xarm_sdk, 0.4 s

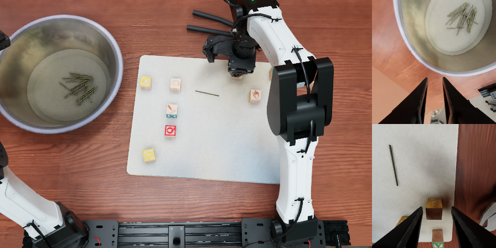R 451 -166 44, 0 -1 -100, 99 -12 0, 51. L 348 443 195, 9 5 -99, -64 -77 -10, 27. Camera 16 -7 856, 31 -1 -95, -1 -100 1
right.set_servo_cartesian([450.5, -165.6, 44.1, 179.8, 0.4, 83.2])
right.set_gripper_position(433)
left.set_servo_cartesian([348.0, 443.1, 195.3, -174.5, -2.1, -39.9])
left.set_gripper_position(226)

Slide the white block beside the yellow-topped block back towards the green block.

right.set_servo_cartesian([446.2, -169.4, 25.5, 181.6, 0.3, 82.7])
right.set_gripper_position(444)
left.set_servo_cartesian([348.2, 443.0, 195.4, -174.5, -2.2, -39.9])
left.set_gripper_position(229)
